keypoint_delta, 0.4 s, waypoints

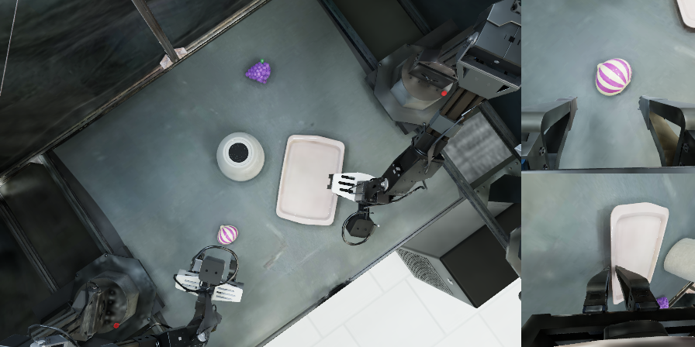R 194 977 39, -31 95 1, -94 -31 16, 6. L -109 957 -134, 15 76 63, 97 1 -23, 61. Camera 1007, 0 100 7, 100 0 0

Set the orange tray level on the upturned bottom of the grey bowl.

R500422509473492515486492513 L501505496500502496501499500
